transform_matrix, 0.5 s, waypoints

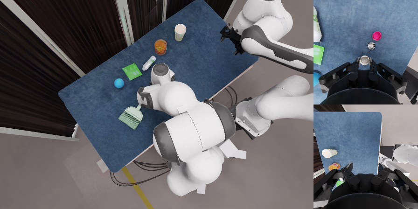R 336 -251 316, 1 0 -100, -100 -2 -1, 85. L 415 113 58, 0 0 -100, -97 -24 0, 29. Camera 157 336 1144, 18 -15 -97, -60 -80 1
right matrix: 0.023 -1.000 0.013 0.336 -1.000 -0.023 -0.004 -0.251 0.004 -0.013 -1.000 0.316; gripper: 0.085
left matrix: 0.236 -0.972 -0.005 0.415 -0.972 -0.236 0.001 0.113 -0.002 0.004 -1.000 0.058; gripper: 0.029

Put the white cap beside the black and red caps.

left matrix: 0.239 -0.971 0.000 0.401 -0.971 -0.239 -0.002 0.098 0.002 0.001 -1.000 0.036; gripper: 0.000
